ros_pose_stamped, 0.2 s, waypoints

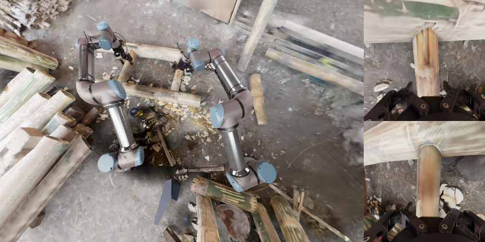R 729 81 61, -8 34 -94, -16 -93 -33, 88. L 821 541 49, -19 -15 -97, -20 -96 19, 88. Camera 82 7 969, 25 3 -97, 5 -100 -2
right_pose: {position: {x: 0.7287, y: 0.0814, z: 0.0612}, orientation: {x: -0.981, y: 0.070, z: 0.051, w: 0.172}}
right_gripper: {position: 0.0876}
left_pose: {position: {x: 0.8206, y: 0.5411, z: 0.0494}, orientation: {x: 0.986, y: -0.110, z: -0.087, w: 0.085}}
left_gripper: {position: 0.0876}

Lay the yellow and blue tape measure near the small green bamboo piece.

right_pose: {position: {x: 0.6934, y: 0.0706, z: 0.1270}, orientation: {x: -0.981, y: 0.070, z: 0.050, w: 0.173}}
left_pose: {position: {x: 0.7911, y: 0.5569, z: 0.1185}, orientation: {x: 0.987, y: -0.110, z: -0.086, w: 0.084}}
left_gripper: {position: 0.0872}
